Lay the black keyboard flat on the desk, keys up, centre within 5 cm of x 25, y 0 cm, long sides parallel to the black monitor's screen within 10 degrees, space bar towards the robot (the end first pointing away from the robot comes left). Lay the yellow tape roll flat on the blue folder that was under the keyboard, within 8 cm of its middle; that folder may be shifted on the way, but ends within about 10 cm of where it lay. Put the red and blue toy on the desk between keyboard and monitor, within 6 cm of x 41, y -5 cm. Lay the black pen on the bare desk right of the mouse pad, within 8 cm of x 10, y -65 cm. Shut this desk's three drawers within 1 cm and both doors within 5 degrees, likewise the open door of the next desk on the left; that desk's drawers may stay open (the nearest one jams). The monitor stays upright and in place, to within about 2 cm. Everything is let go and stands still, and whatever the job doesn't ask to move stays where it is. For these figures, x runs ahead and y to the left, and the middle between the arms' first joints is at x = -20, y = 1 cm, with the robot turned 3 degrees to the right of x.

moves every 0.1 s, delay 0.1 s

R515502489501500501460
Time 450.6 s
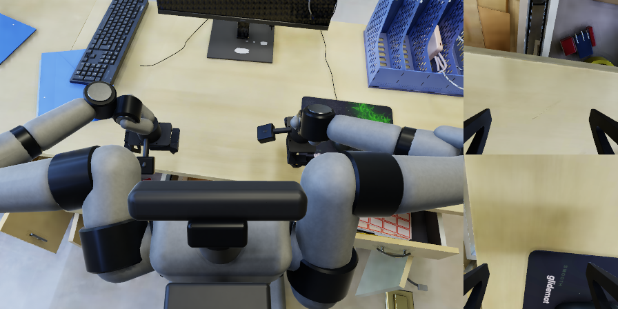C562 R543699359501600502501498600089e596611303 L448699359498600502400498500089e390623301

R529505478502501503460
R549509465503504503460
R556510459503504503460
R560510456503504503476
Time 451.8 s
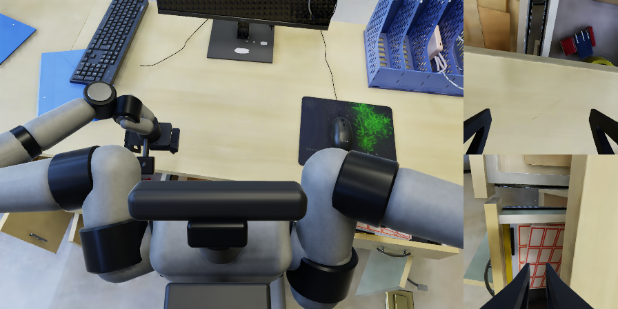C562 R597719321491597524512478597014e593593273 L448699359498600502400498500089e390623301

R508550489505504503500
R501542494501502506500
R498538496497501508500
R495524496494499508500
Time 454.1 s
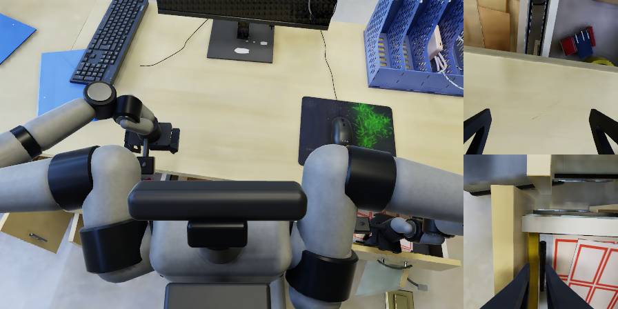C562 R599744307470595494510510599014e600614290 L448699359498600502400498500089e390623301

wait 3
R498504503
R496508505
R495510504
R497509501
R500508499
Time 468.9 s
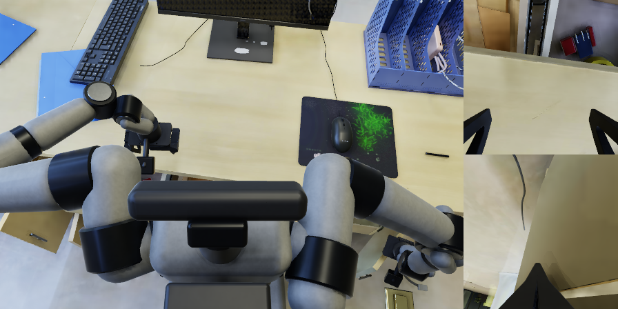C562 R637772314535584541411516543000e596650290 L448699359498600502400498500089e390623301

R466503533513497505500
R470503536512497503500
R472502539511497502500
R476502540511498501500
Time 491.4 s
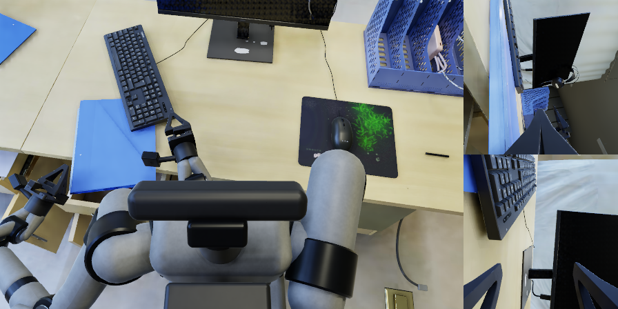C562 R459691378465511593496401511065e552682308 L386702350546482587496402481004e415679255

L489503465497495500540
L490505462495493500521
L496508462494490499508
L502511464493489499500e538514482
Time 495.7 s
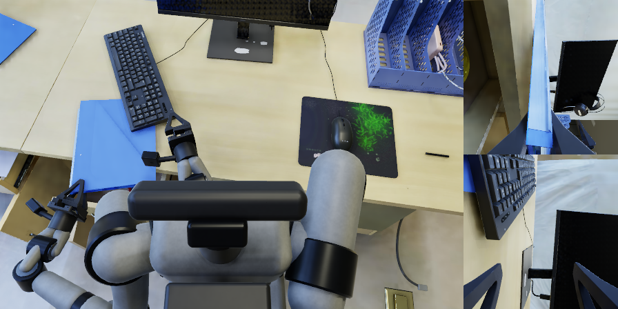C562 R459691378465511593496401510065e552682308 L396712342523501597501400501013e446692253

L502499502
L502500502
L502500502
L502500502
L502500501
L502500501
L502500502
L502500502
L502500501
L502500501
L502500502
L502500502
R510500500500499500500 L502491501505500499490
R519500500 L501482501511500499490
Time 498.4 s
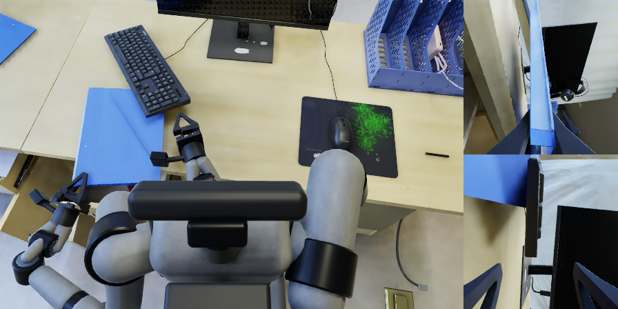C562 R464691379464511593495401511065e557681308 L400706345531487594501401486014e442690252

L502489504505501498490
L502489504505501498490
L501489504505501498490
L501489504505501499490
R492502513497502501494 L501489504505501498490
R484505525493504503494 L502489504504501498490
R480506532493505503500 L502489504504501498490
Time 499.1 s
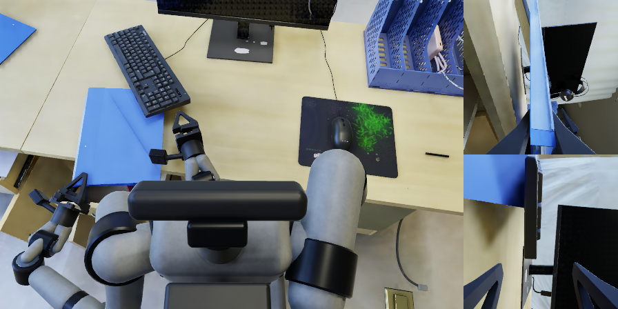C562 R463691382466513593497401513062e555681308 L400706345531487594501401486014e442690252

R480507529493504502500 L502489504505501499490
R484509526495502501500 L502488504505501498490
R487506524497501501500 L502488504505501498490
R491508522 L502488504505501498490
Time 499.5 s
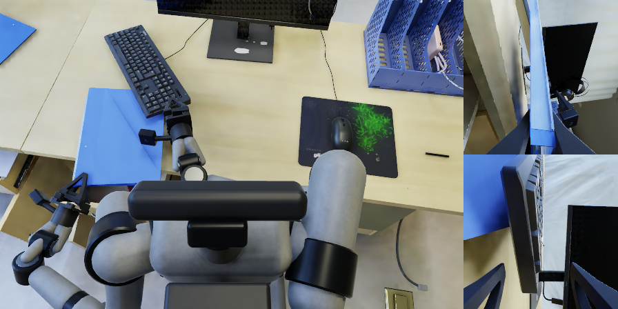C562 R456693394470519593501402520059e544683312 L400706345531487594501401486014e442690252

R492507522 L502488505505501498490
R493506522 L502488505505501499490
R493506521 L502488505505501499490
R495503511500500500460 L502488504505501498490
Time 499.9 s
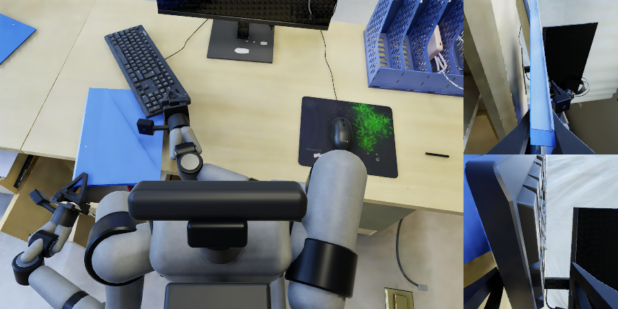C562 R453696403470520593501402521059e539683315 L400706345531487594501401486014e442690252

R498501504500500500460 L502488504505501498490
R499500500500500499460 L502488505505501498490
R499500500500500499474 L502489505505501499490
R499501500500500499477 L502490504504501499490
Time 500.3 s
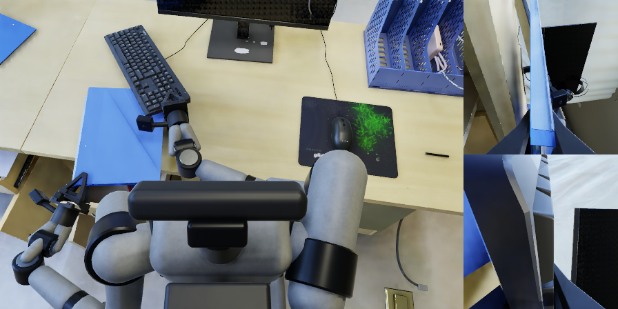C562 R453696405470520593501402521024e537682316 L400705345531486594500401486014e442690252

R499500499500500500477 L502490504504501499490
R499500500500500499477 L502490504504501499490
R500490497503499497490 L502490504504501499490
R501478494507499496490 L502490504504501499490
R501471492509499496490 L502490504504501499490
R503470494509500496490 L502491504504501499490
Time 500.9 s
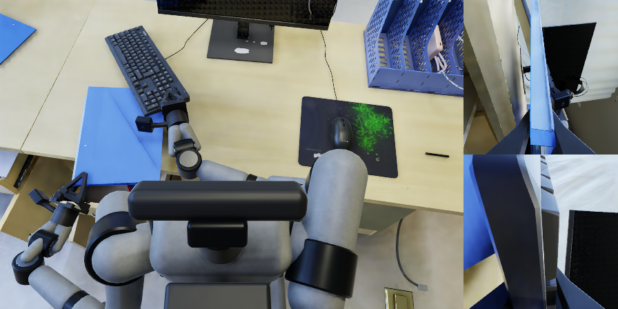C562 R453693403470518594497402518023e539681317 L400705345532486594500401485014e442690252

R501475498507500498490e506490510 L502492504504501499490
R499484500505500499490e503493508 L501495502
R499491500503500500490 L501498501
R500493500
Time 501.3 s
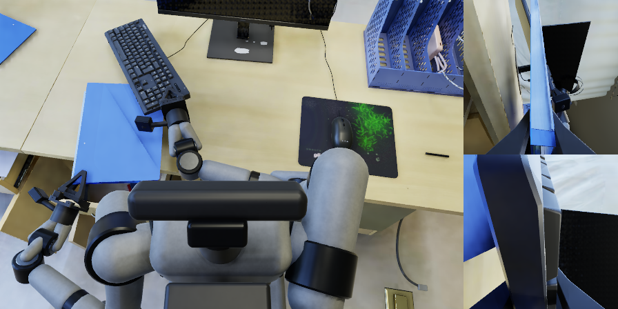C562 R454688402470515594494401513023e541679319 L400703346532483593499402482014e442690252

R500493500 L501498501
R500493500 L501498501
R500493500
R499494500
R499493500
R499493500
R499494500
R500494500
R500494500
R500494500
R499494500
R514494506502494500490 L490505499494499499490
R529494512502488500490 L480510497488498499490
R546495519502485500490 L470511487488493500490
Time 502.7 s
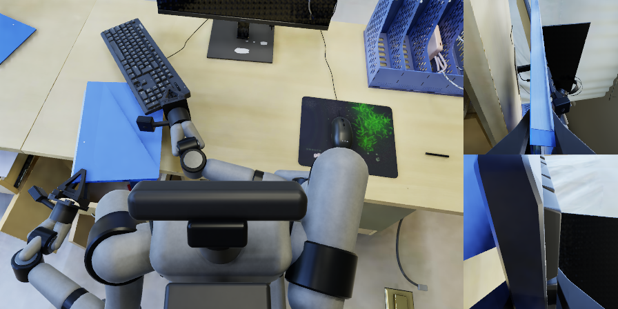C562 R455687403464514592494401513023e546677319 L399703346532485594498401485014e441690253

R552495523502485500490 L466510477492490500490e496494489
R548492520503483500490 L467509471495488499490e499493483
R544490518503483500490 L466512468494487500490
R545489517502483500490 L466512466494487500490
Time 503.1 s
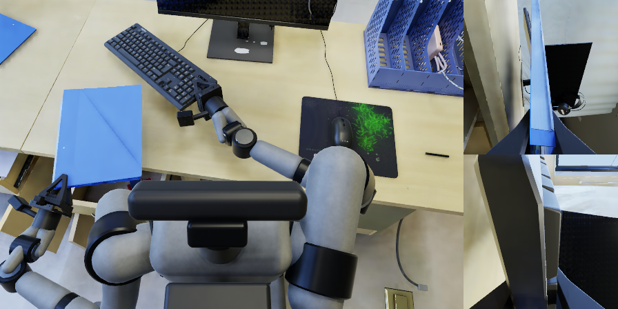C562 R474688410444514581491401511023e568669318 L387702341521489597498401489014e439690253

R548491517502484500490 L466510467495487500490
R550493513502484500490 L467510467495487500490
R551494510501484500490 L466509466495486500490
R548492502501484501490 L471510470495488500490e504501504
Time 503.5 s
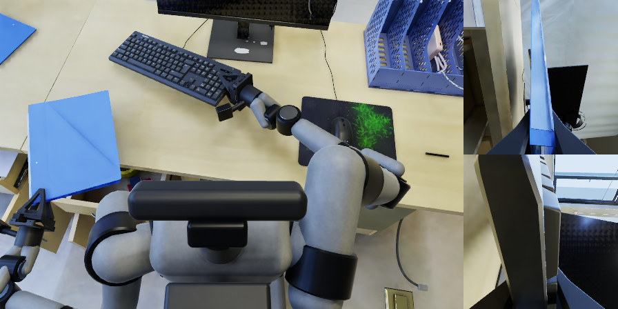C562 R493688414425515565488401508023e580658318 L374702330505491599500400491014e439689251

R546490498501486501490 L476510474496490500490e503502507
R543489490501487501490e512493493 L488510485496495499490
R540491485500488500490e512498490 L496508493497498499490
R536494477500490501490 L498506495497499500490
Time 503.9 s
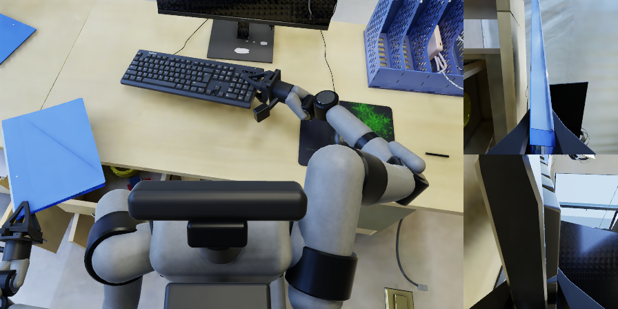C562 R510686411413516548485401505023e585652318 L367703324494492600500400492014e440689252

R532500469498491500490 L498506494497499500490
R532497468499492500490 L498507494497499500490
R532492470500492500490e515498480 L498507494497499500490
R526491475501493501490e511506481 L498507494497499500490e502501503
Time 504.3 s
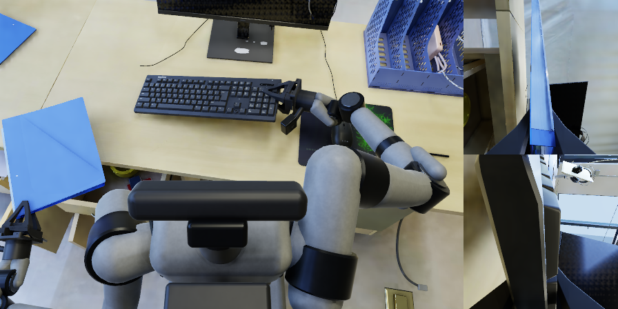C562 R523686399408519535482402504023e591648312 L367703324494492600500400492014e440689252

R520497478499495501490 L498508494496499500490e502501504
R509501485498497502490 L498507494497498500490
R503496495 L498509493496498500490
R499491502501500503490 L498510492496498499490
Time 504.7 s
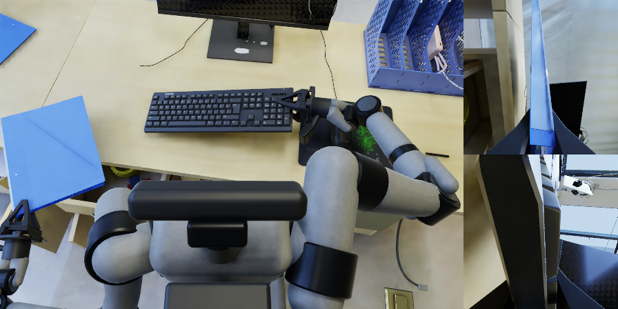C562 R530687392407521529480402504023e594648307 L366702324494491599501400491014e440689253

R499491502501500503490 L498510493496499500490
R500492503501500503490 L499508494496499500490
R500492503501500503490 L499508494496499500490
R500492503501501503490 L498509493496499499490
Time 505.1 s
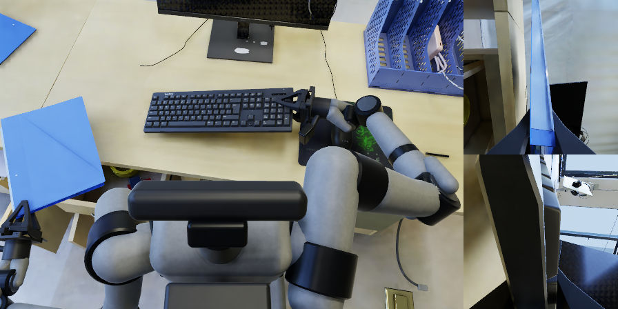C562 R530687391406520528480402504023e594648307 L366703324494492600501400492014e440689254

R500492503501501503490 L498507494497499499490
R499492503501501503490 L499506494
R500492503501501503490 L499507494497499500490
R500492503501501503490 L498507494497499500490
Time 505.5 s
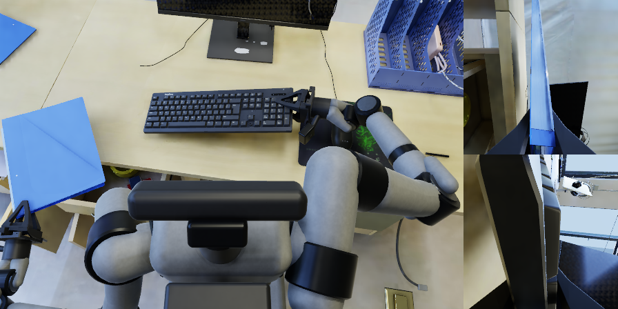C562 R530687391406520528480402504023e594648307 L366702324494492600500400492014e440690254

R500492503 L498508493497499500490
R500492503 L498509493496499500490
R500492503 L498509493496499500490
R499494502 L498509494496499500490
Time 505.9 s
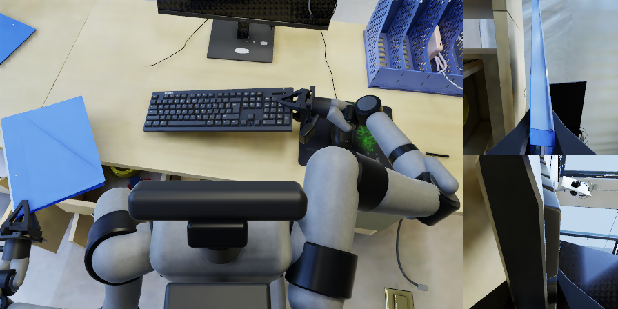C562 R530686392406519529481402504023e594648307 L367702324494491599501400491014e440690254

R499497501 L498509493496499500490
L498509493496499500490
L498509494496499500490
R500508502499499499490 L498509494496499500490
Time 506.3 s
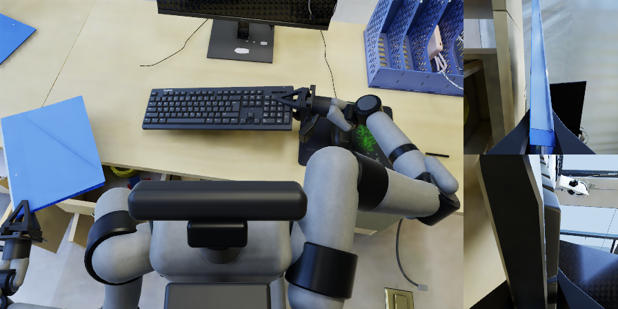C562 R530685392406518529482402503023e594649308 L367702324494491599501400491014e440690254

R501517503499497496490 L498509493496499500490
R500523503499496495490 L499509494496499500490
R500521503499497495490e486525505 L498509493496499500490
R500523502497498491527e490520501 L498510493495499499490
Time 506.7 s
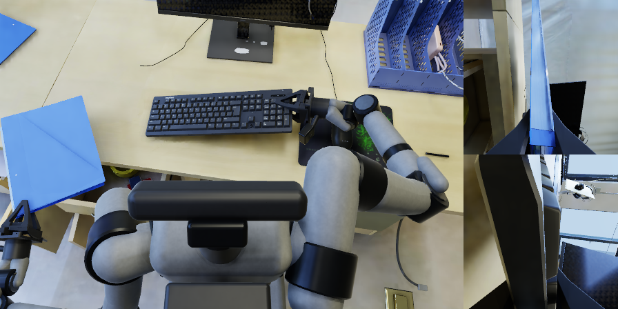C562 R530690393406522526478402503023e591652310 L367702324494491599501400491014e440690254

R500531499494500487527 L498510493495499499490
R502535496493500484524 L498508494496499500490
R503531497493500484506 L499506494
R506528501494501484500e498501502 L498507494497499500490
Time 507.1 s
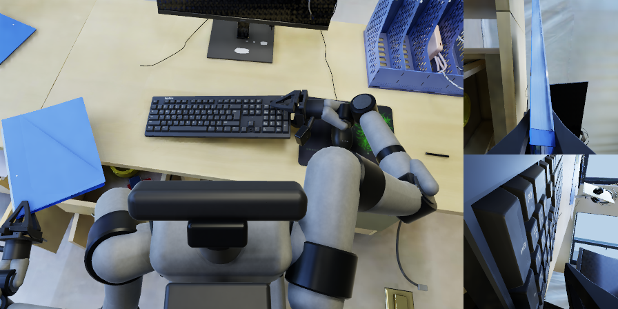C562 R529698393409535523466406507049e589656310 L366703324494492600500400492014e440690254

R507528501495501484500e498501502 L498508493497499500490
R516523495496500489500 L498508493497499500490
R524517490496499493500 L498509494496499500490
R533505491498500495500 L498509494495499500490
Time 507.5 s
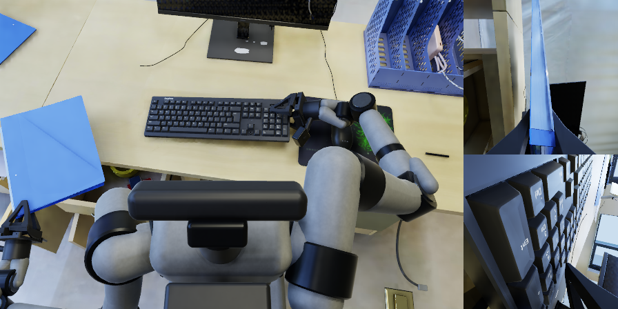C562 R531704393415548522453412512050e589655311 L366702324494491599501400491014e440690254

R536498490498501495500 L499509494495499500490
R528489491498500496500 L498509494496499500490
R518483492498499497500 L498507493497499500490
R510491495499499496500 L498508493497499500490
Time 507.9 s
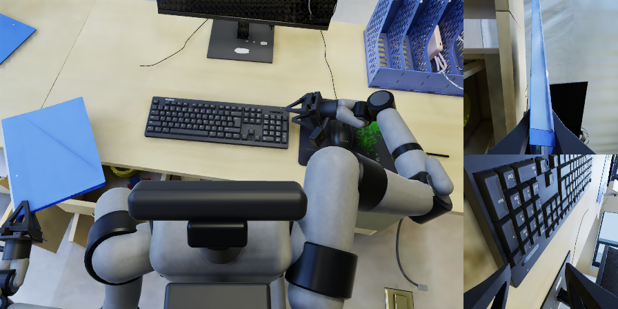C562 R542699392416549523453413513050e593650309 L366702324494492599501400492014e440690254

R508504495498499495500 L498509493496499500490
R505512494497500495500 L498509494496499500490
R505513495497500496500 L498509494495499499490
R505512495498500496500 L498509493495499499490
